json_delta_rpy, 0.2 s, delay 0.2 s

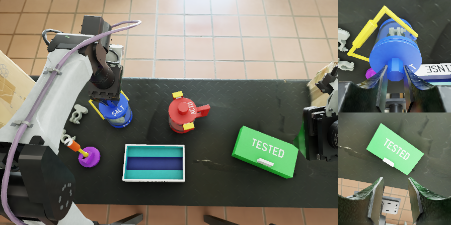R 233 -269 235, 52 10 -85, 20 -98 0, 40. L 373 202 119, 18 -2 -98, -9 -100 0, 24. Camera 102 30 702, 38 1 -93, 1 -100 0

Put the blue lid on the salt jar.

{"left": {"position": {"x": 0.7, "y": -1.1, "z": 6.0}, "rotation": {"roll": -0.3, "pitch": -1.0, "yaw": 0.0}, "grip": 0.49}}
